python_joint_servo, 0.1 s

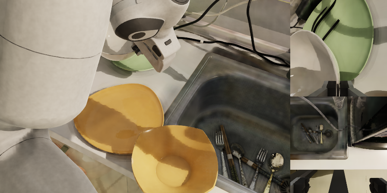R joints -1 -43 -1 -156 0 116 44, 330 -260 354, 5 1 -100, -2 -100 -1, 78. L joints -14 27 29 -130 48 163 27, 542 395 97, 16 45 -88, -26 -84 -48, 5. Camera -117 7 733, 59 32 -74, 49 -87 1
right.servo_j([-0.015, -0.755, -0.016, -2.721, 0.002, 2.022, 0.777])
right.gripper.move(0.078)
left.servo_j([-0.253, 0.468, 0.500, -2.271, 0.837, 2.849, 0.470])
left.gripper.move(0.005)

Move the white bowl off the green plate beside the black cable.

left.servo_j([-0.329, 0.347, 0.602, -2.429, 0.919, 2.804, 0.310])
left.gripper.move(0.000)
